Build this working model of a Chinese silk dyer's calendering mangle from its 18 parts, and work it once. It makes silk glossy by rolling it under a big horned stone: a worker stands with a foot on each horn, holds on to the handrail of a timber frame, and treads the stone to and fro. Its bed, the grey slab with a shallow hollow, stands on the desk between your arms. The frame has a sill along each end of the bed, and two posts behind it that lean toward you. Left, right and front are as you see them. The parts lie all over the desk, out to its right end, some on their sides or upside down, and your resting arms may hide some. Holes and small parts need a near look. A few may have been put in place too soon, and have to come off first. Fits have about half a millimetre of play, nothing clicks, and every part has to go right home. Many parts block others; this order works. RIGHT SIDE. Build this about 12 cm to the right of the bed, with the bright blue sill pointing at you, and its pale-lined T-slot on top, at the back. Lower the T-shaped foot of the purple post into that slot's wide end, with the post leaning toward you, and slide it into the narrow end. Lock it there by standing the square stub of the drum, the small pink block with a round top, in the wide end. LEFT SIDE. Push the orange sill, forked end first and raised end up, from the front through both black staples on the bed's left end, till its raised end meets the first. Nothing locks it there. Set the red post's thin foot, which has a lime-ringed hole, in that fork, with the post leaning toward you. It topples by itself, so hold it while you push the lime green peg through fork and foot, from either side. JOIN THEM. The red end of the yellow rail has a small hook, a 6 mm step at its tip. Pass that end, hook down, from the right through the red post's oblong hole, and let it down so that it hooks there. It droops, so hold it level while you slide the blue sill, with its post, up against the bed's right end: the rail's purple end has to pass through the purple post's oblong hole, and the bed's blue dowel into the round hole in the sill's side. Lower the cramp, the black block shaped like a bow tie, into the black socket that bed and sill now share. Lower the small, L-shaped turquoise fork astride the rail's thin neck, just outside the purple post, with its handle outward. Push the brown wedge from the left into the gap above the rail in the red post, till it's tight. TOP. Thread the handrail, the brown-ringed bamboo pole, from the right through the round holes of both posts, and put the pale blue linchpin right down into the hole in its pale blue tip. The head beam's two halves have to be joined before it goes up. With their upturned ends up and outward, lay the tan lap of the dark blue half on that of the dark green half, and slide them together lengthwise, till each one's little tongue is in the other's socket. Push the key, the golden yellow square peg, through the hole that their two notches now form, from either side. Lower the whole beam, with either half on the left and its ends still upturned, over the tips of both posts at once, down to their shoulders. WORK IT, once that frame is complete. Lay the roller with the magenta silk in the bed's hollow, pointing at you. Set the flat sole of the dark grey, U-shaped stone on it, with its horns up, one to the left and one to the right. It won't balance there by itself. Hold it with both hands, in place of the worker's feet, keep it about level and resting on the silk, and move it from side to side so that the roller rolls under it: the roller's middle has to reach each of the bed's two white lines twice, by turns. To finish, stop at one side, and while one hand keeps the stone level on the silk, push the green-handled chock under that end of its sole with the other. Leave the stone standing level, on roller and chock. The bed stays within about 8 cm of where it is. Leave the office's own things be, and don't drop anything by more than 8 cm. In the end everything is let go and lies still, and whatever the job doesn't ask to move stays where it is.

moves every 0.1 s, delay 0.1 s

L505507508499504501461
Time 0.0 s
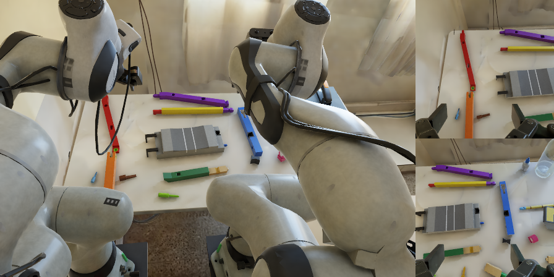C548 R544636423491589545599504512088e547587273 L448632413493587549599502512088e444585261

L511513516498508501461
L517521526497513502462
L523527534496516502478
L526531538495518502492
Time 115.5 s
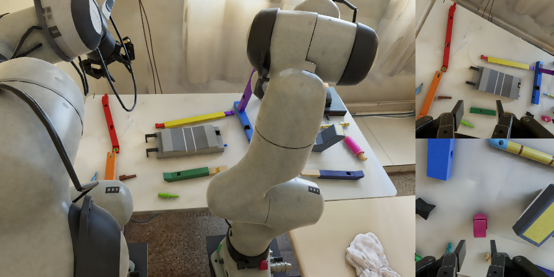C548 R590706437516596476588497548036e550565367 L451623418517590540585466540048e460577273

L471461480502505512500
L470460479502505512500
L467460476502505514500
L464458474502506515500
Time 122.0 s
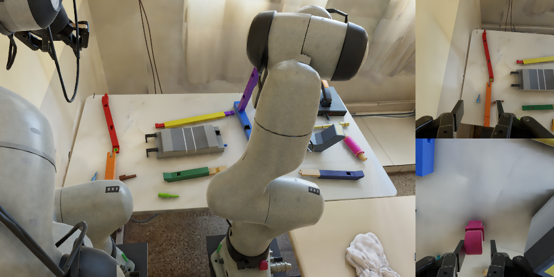C548 R594719434516595474588498547036e552569377 L427598400491590542598500521048e461585264

R496499500
R497499500
R498499500
hold
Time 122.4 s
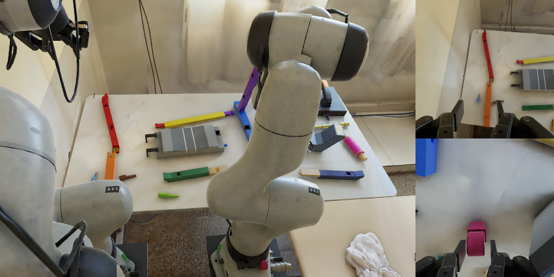C548 R593720434516595474588499548036e552569377 L427599400491590542598500521048e460585264

hold
hold
hold
hold
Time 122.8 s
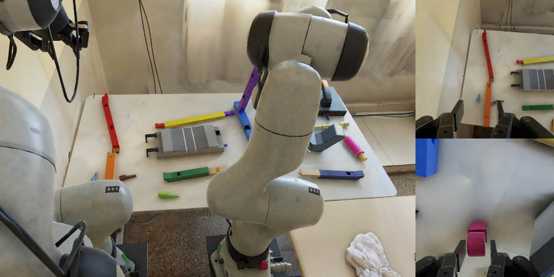C548 R593720434515595474588499548036e552569377 L427598400491590542598500521048e460585264

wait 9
R500498500500500501464
R500498500500500501464
R500498500500500500466
R500498500500500500478
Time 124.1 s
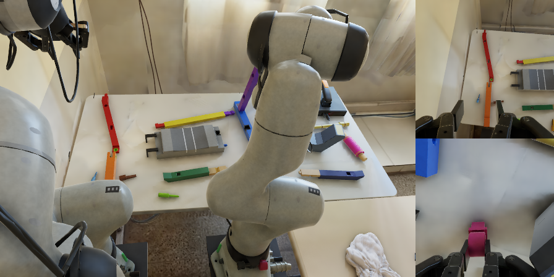C548 R593720434515595474588500548023e552569376 L427598400491590542598500521048e460585264

R500499500500500500478
R500499499500500500478
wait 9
R500497500
R500493500
R497480500
R495468500
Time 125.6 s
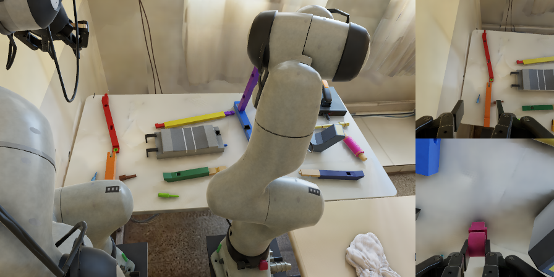C548 R593719434514595474588500548022e552569375 L427598400491590542598500521048e460585264

R481466499502500501490
R469468497503500501490
R458473495504501502490
R464483494503502501490
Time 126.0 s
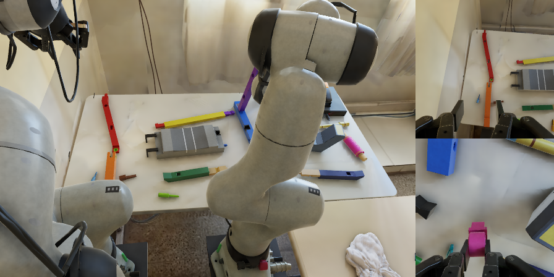C548 R588709434513596475588500548022e551565368 L427598400491590542598500521048e460585264

R462486494504503501490
R460487495504504501490
R455486495505504501490
R462488497504504501490
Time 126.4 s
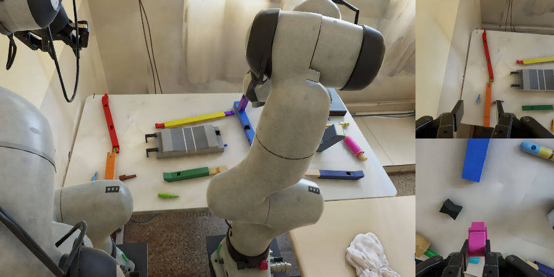C548 R578705432511597478587501549022e549561359 L427598400491590542598500521048e460585264

R460486499504505501490
R458485501504505502490
R454483504504506502490
R463486504503505501490
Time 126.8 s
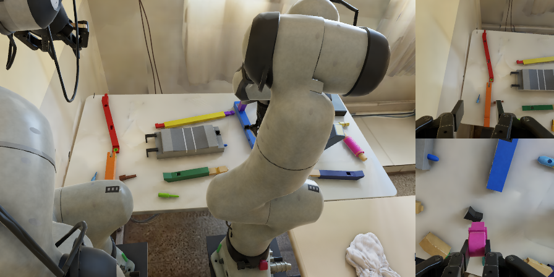C548 R566701431509598482588501548022e547560352 L427598400491590542598500521048e460585264

R463486509503505501490
R462487515503506501490
R458486520503507501490
R466489518502506501490
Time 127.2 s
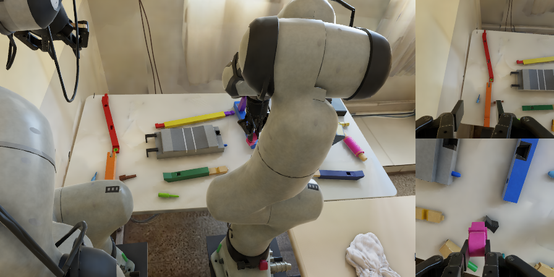C548 R556697433507599484589501546022e545559348 L427598400491590542598500521048e460585264

R468489525501506500490
R469489532500506500490
R467489540499507500490
R473494536499506500490
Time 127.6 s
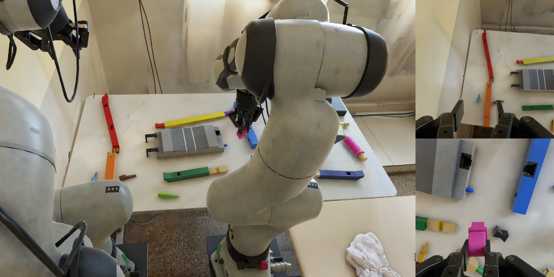C548 R547692438505599486590501543022e544559348 L427598400491590542598500521048e460585264

R474499541498507500490
R475504545497507500490
R473505551496508500490
R477507545497507499490
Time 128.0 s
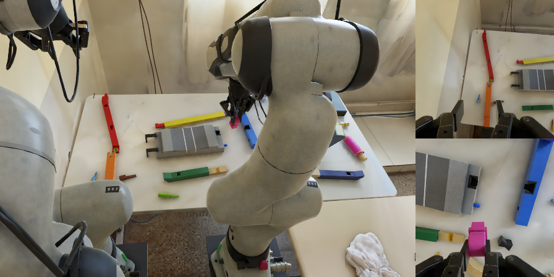C548 R540688446503599487591502540022e542559352 L427598400491590542598500521048e460585264

R477508547497507499490
R476508548496507499490
R473505552496507499490
R477506545497506499490
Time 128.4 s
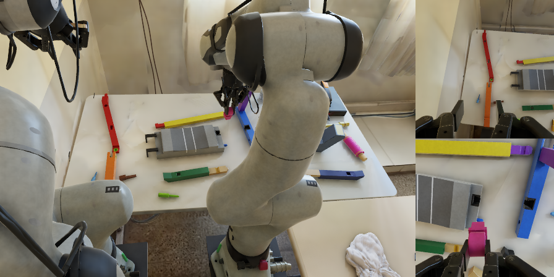C548 R534686456503599485593503537022e541562361 L427598400491590542598500521048e460585264

R481508546497506499490
R484510546497506498490
R486510548496506498490
R485510551496507497490
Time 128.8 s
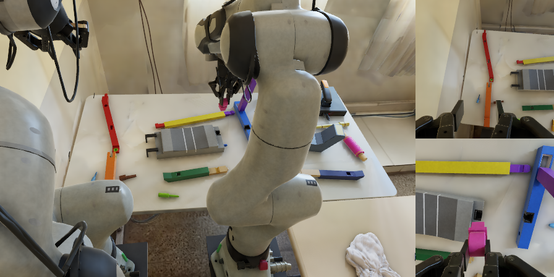C548 R530684466502599484593504535022e539565369 L427598400491590542598500521048e460585264

R489511553496506497490
R493513554496506496490
R497514554496505495490
R499515554496505495490
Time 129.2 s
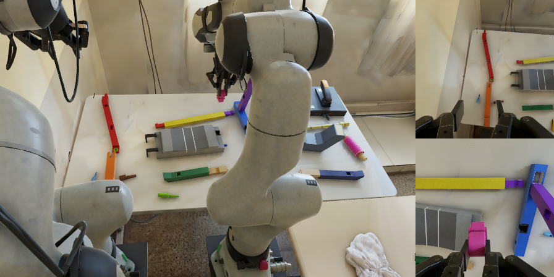C548 R528683477503598481594504533022e538571379 L427598400491590542598500521048e460585264

R505516554496505494490
R511517553496504493490
R516518553496504492490
R518519553496504491490
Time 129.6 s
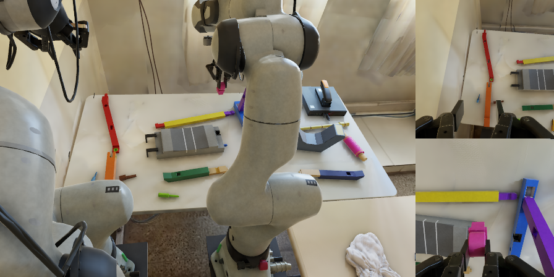C548 R529682488504597478595503532022e536579390 L427598400491590542598500521048e460585264

R522524550497503491490
R526528546497503491490
R530532543498503491490
R532533540498502492490
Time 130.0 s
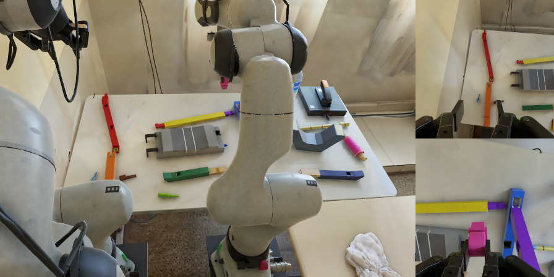C548 R533684498506596474596502529022e537590400 L427598400491590542598500521048e460585264

R534540530499502494490
R536546520500502495490
R537550511501503496490
R530543508501502497490
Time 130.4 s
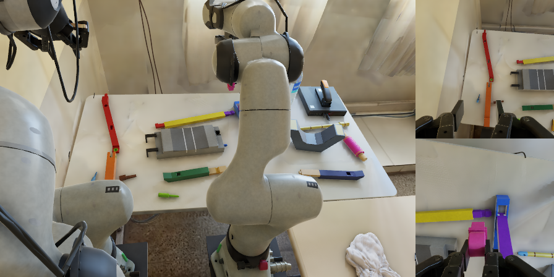C548 R542691504506596473596501526022e539599406 L427598400491590542598500521048e460585264

R525540504502502497490
R520537502
R517536501502501498490
R515533499
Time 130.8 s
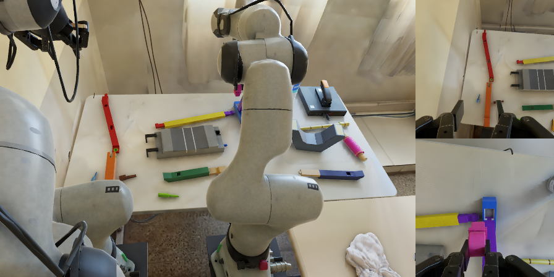C548 R549698504505596474597501524022e542600407 L427598400491590542598500521048e460585264

R513529500501501499490
R509527500
R505525502
R502525503
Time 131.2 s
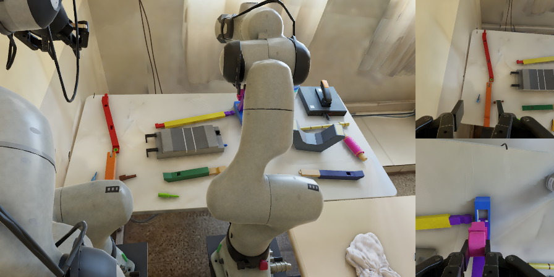C548 R553703503505596474597502523022e544600407 L427598400491590542598500521048e460585264

R501526503
R501527504
R501527504
R501525505
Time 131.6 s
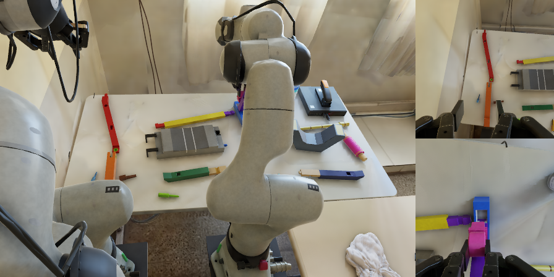C548 R553705503505596474597502523022e544600407 L427598400491590542598500521048e460585264

R501523505
R501522506
R501521506
R501521506
R501521506
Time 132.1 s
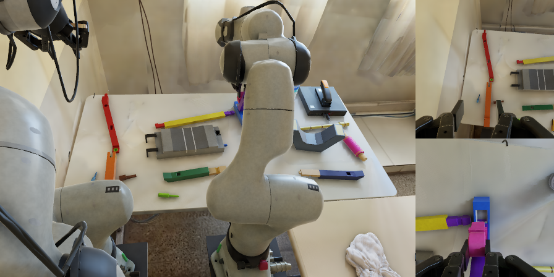C548 R553706503505596474597502523022e544600407 L427598400491590542598500521048e460585264

R501519505
R501513504
R500505504
R499499504
